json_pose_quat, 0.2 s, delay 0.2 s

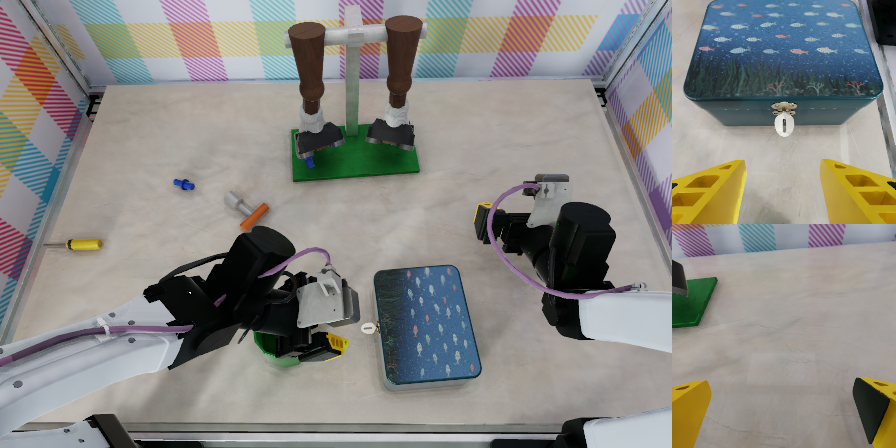R 384 -292 68, 90 7 -43, 4 -100 -7, 94. L 181 8 87, 4 -75 -66, -100 -7 2, 48. Camera 1 -3 701, 49 2 -87, 0 -100 -2
{"right": {"position": [0.384, -0.292, 0.068], "rotation": [0.043, -0.846, 0.001, -0.532], "gripper": 0.094}, "left": {"position": [0.181, 0.008, 0.087], "rotation": [0.287, 0.669, -0.619, 0.296], "gripper": 0.048}}

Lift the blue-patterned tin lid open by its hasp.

{"left": {"position": [0.183, -0.020, 0.077], "rotation": [0.284, 0.672, -0.615, 0.299], "gripper": 0.047}}
